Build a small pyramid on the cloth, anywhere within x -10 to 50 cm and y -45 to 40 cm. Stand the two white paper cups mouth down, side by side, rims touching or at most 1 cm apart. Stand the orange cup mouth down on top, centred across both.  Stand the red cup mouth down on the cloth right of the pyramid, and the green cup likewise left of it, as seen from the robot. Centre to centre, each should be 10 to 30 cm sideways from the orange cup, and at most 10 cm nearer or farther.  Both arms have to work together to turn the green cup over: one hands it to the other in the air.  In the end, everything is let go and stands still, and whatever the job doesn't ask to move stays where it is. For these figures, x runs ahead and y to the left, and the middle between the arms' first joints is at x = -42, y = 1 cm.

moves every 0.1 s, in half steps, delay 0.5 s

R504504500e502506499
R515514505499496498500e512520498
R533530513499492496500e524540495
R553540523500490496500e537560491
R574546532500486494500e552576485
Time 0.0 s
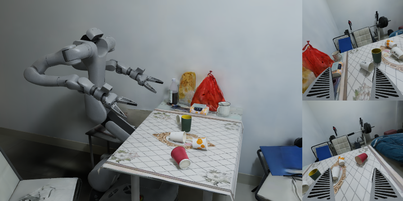C520 R473661632587538468456529415119e319622690 L517664755587539471459528413119e361622802

R594552546497480492500e565586480
R610556560497476492500e581592476
R625554573495470493500e594592472
R634550585491466493500e606588465
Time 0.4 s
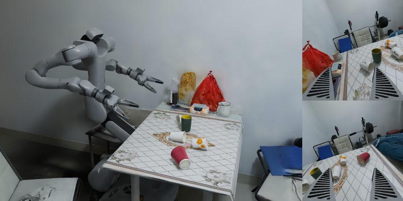C520 R479667635589536472461530413119e324628689 L517664755587539471459528413119e361622802

R639546594487464494500e614580462
R637542601486464497500e620570460
R631536601482464498500e623556459
R619532592480464497500e621544457
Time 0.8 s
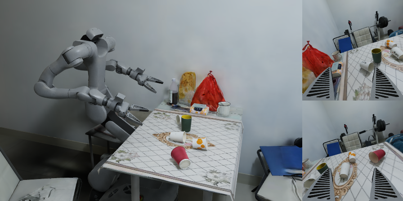C520 R496678646593533485475531408119e336642685 L517664755587539471459528413119e361622802

R606530580478464499500e617532459
R593526566477468500500e609522462
R579522552477474502500e594512465
R563520537479480501500e577506472
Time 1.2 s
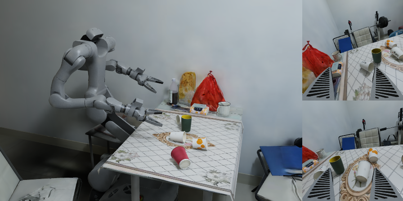C520 R522689668595530508500524403119e358657679 L517664755587539471459528413119e361622802

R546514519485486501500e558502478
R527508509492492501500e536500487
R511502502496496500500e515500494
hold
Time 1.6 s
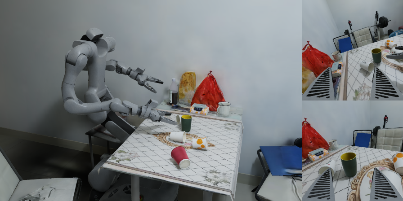C520 R543697687590534527526508404119e380663671 L517664755587539471459528413119e361622802

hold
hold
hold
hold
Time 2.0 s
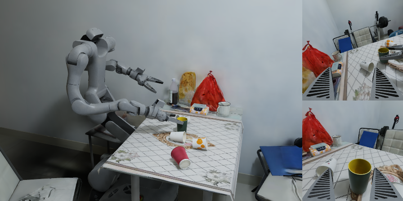C520 R549699690588537531533501406119e389664668 L517664755587539471459528413119e361622802

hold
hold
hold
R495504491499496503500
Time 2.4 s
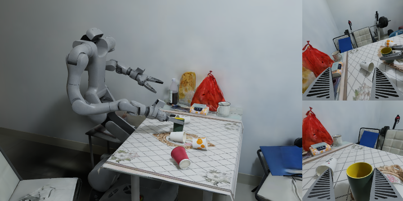C520 R549699690588537531533501406119e389664667 L517664755587539471459528413119e361622802

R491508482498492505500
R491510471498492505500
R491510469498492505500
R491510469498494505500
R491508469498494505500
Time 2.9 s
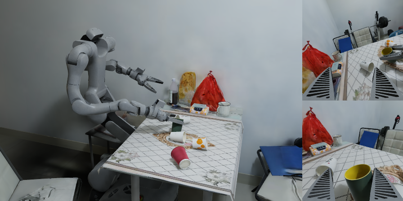C520 R549700690587537532535500406119e390664666 L517664755587539471459528413119e361622802

R491510471498492507500
R491510471500492506500
R496504478
R496502484499498503500
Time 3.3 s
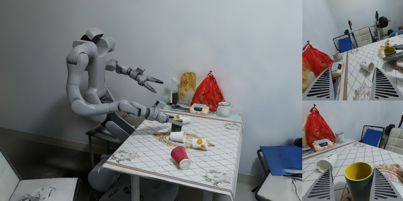C520 R547701685584540536540500408119e391663661 L517664755587539471459528413119e361622802

R497500486499496503500
R496502484
R496502484501498502500
R496502489
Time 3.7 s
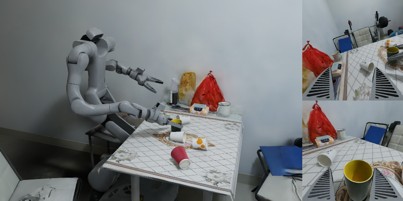C520 R545703681580544540545500411119e392662656 L517664755587539471459528413119e361622802

R500500487500498500500
R498500490501496502500
R499498492
R502498493
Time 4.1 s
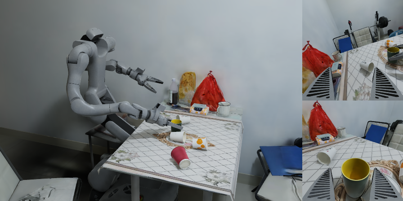C520 R544704678578546542547500412119e393661653 L517664755587539471459528413119e361622802

R500498496
R501496497
R501496497
R501496497
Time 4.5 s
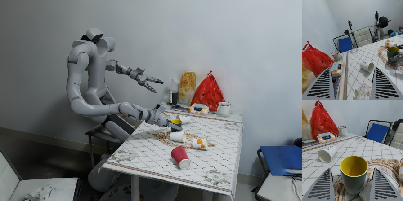C520 R544705676577547544549500413119e394661651 L517664755587539471459528413119e361622802

hold
hold
hold
R500500500500500500495 L500500500500500500495
R500500500498500501495 L500500500500500500495
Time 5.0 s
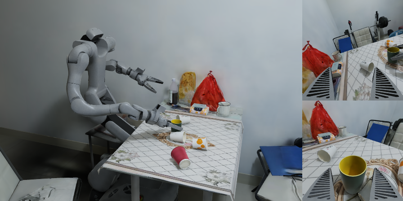C520 R544705676577547544549501413119e394661651 L517664755587539471459528413119e361622802

R500500500498500501489 L500500500500500500489
R500502500500500500489 L500500500500500500489
R500502500500500500489 L500500500500500500489
R499500503500500500489 L500500500500500500490
R499500503500500500489 L500500500500500500494
R500502500500500500489
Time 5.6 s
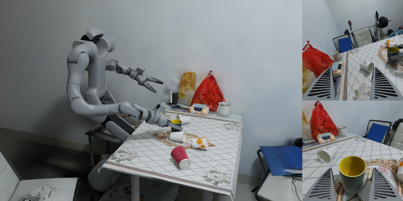C520 R544704676577547544549501413112e394661650 L517664755587539471459528413111e361622802

R500502500500500500489
R498502501500500500489
R501500502500500500489
R500500500500500500489
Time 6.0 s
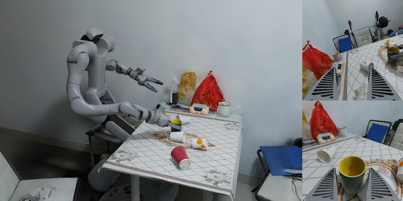C520 R544704676577546544549501413091e394661650 L517664755587539471459528413093e361622802

R500500500500500500489
R500500500500500500495
R500500500500500500495
R500470506500500500495 L501504491501502497500
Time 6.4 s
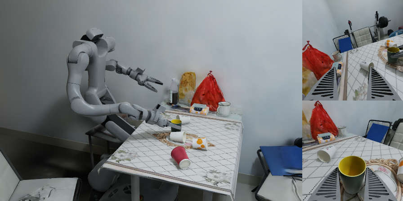C520 R544705676577547544549501413076e394661650 L517664755587539471459528413093e361622802

R499440513500500500505 L500506483503506497500
R499440509 L499506481503506497500e514502531
R497462503511504502500 L501512461504512494500e524510542
R496478500522506502500 L499522434507518491500
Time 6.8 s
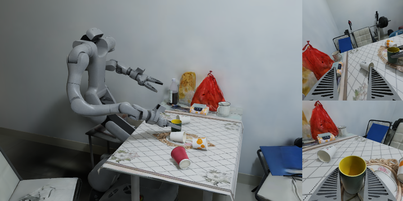C520 R544705676577547544549501413073e394661650 L517664755587539471459528413093e361622803

R492492503516504503500 L501516451505514492500
R489494504520504503500 L502514452505514492500
R489486504530506506500 L503518439508518488500
R491494503524504506500 L503516450507516491500
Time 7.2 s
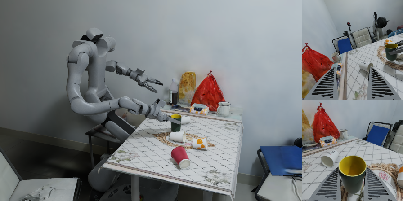C520 R543695678577546544549502413073e394661650 L518665753587538469457531415093e363623806

R491494503525504504500 L502516448505516492500
R488488502532506505500 L502518435508518488500
R491492503525504504500 L500514449507514491500
R489492506523504504500 L503514450505514492500
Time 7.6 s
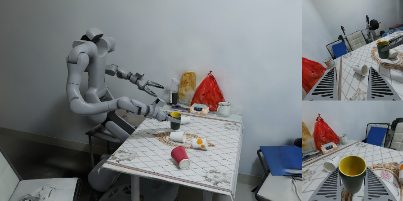C520 R542692678578541547545515412073e394661653 L518669742586534461450537422093e368627811

R488486502530508506500 L502520437507518489500
R489492504525506505500 L503514450507516491500
R489494506525504505500 L503514450507516489500
R488488502532506505500 L502520435508518488500
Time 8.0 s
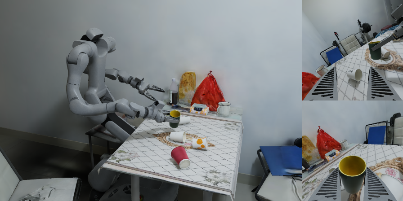C520 R541690678579533552541534416073e393662657 L518673730583531453444545430093e375633814

R490492502525504504500 L502516448507514491500
R489492506525504504500 L505512449505516492500
R490486502529506504500 L501518440507518489500
R489490504525504504500 L501514451507514489500
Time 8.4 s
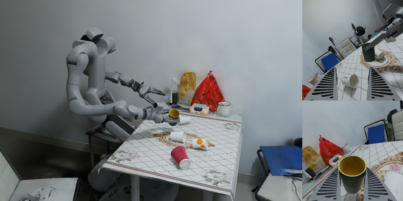C520 R539687678580526554536550421073e393663660 L518676719579528445439551439093e382638816

R489490504525504505500 L506512459505512492500
R488488502530506506500 L507512461504510494500
R491492503525506504500 L505510466504508494500
R494498502516504503500 L510506475503506497500
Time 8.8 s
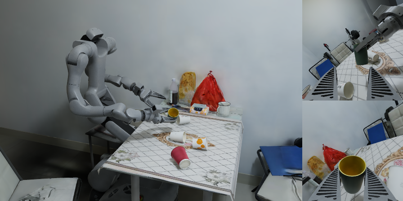C520 R538685678582519555532563429073e393663664 L518680709575526439437557447093e389643816

R496498500510502503500 L515504482
R497498499507502502500 L513504484
R497498499 L510506488
R497498497504500500500 L510506492
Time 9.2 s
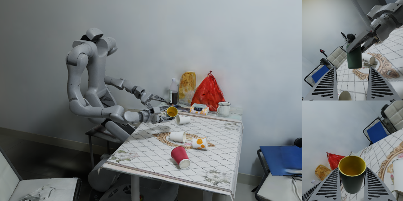C520 R536683679583512554528576441073e393664668 L519683701571525434436562454093e396647815

R499496496504500500500 L510506492
R497496499504500500500 L508506493
R499494498504502500500 L508506493
R497496499504502500500 L507506491
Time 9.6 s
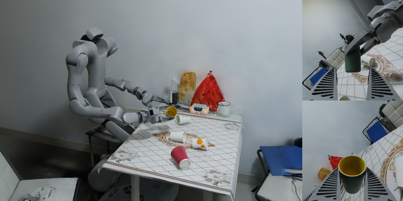C520 R535682679584509554526580445073e393664670 L521683697570524433436563456093e400650814

L504504494
hold
hold
hold
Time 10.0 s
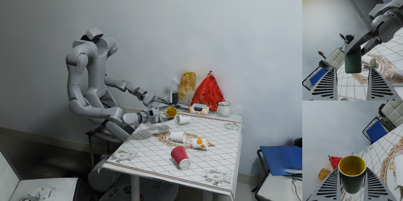C520 R535682679584509554526581447073e393664670 L523684696570524433436563456093e402651812

hold
hold
hold
L517504483
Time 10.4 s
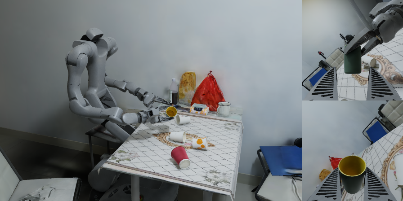C520 R535682679584508553525581448073e392664671 L523684695570525433436563456093e403652811

L531508469
L536504470497500499500
L523500483
L518500485
L517500483
L517500483
L514500486
L512500491
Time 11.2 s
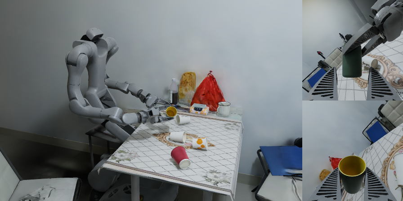C520 R535682679584508553525582448073e392664671 L529687690570525433436563456093e408656807

L510500492
L508502493
L509502495
L511500494
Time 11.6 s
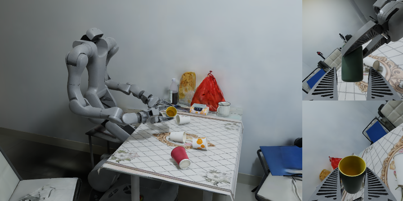C520 R535682679584508553525582448073e392664671 L531687687570524432435562456093e411657805

L508500493
L505500496
hold
hold
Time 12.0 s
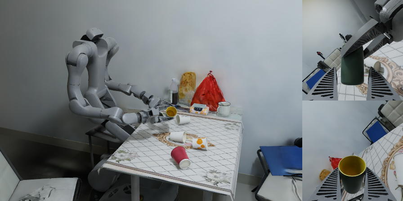C520 R535682679584508553525582448073e392664671 L533688686570524432435562456093e413658803

hold
L501500502500500500495
L501500502500500500495
L500500500500500500489
